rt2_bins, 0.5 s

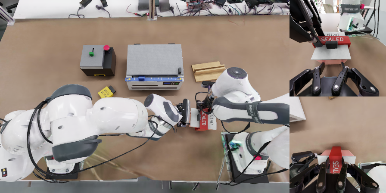R 180 -292 91, -20 4 -98, -14 -99 -1, 44. L 148 -211 32, -12 -70 -70, -99 16 0, 60. Camera -14 35 938, 32 2 -95, 0 -100 -2

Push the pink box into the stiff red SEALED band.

0 128 128 128 128 128 128 242 128 129 128 128 128 128 76
